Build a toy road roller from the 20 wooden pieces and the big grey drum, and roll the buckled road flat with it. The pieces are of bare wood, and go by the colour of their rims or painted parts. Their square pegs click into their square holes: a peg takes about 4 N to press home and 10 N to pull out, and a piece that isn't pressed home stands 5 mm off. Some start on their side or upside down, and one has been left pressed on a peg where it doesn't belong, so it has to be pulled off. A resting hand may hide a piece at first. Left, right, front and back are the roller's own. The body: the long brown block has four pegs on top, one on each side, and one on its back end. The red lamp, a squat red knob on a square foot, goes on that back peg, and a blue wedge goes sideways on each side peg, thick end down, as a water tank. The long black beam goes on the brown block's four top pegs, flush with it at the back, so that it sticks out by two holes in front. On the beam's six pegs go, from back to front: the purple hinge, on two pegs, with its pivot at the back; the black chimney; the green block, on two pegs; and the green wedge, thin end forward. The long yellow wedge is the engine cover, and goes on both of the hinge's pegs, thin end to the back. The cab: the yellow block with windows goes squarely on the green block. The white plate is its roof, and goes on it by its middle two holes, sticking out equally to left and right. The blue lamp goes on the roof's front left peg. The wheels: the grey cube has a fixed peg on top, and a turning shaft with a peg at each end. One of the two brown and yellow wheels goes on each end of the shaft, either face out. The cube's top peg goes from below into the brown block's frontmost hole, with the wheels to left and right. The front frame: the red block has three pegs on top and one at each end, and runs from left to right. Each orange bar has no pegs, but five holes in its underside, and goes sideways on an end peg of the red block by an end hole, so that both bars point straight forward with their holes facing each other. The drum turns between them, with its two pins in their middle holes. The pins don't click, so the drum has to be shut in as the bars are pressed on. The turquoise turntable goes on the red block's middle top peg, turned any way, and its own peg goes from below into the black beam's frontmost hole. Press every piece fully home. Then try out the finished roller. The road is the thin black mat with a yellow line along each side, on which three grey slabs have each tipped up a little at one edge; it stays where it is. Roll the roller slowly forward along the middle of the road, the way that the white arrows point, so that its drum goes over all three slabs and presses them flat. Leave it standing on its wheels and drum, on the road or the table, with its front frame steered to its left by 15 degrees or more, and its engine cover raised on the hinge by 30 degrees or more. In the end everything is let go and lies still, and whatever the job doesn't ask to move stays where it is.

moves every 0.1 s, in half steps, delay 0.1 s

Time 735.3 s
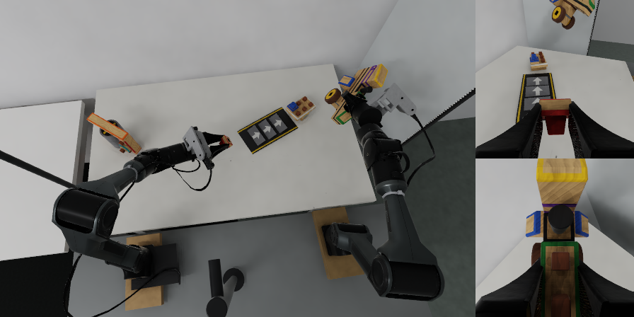C567 R581665366503562579577549459031 L487685342586531540544496410030

R503422531534482448490 L521448516502496472490
R501420532536480445490 L519450515502496472490
R498418532536480445490 L519448515502496472490
R496420528535480451490 L519448515503496471490
